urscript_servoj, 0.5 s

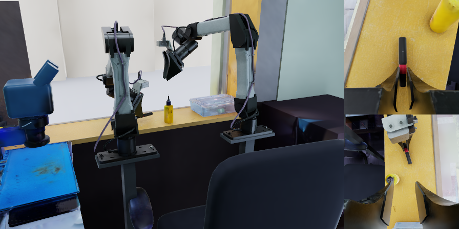R joints 21 96 86 -54 -48 -54, 310 -18 205, 1 80 -59, 100 -4 -3, 39. L joints -5 97 45 -12 50 60, 317 108 39, 22 -79 -57, -97 -23 -6, 12. Camera -935 463 474, 88 -36 -32, -38 -93 -1
servoj([0.3652, 1.6707, 1.5028, -0.9390, -0.8412, -0.9412]) # right
rq_move(139) # right
servoj([-0.0950, 1.6864, 0.7915, -0.2008, 0.8758, 1.0472]) # left
rq_move(218) # left

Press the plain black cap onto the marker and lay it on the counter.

servoj([0.3520, 1.6570, 1.5480, -1.0105, -0.8632, -0.9679]) # right
servoj([-0.0936, 1.7305, 0.7428, -0.1514, 0.8912, 1.0167]) # left
rq_move(255) # left
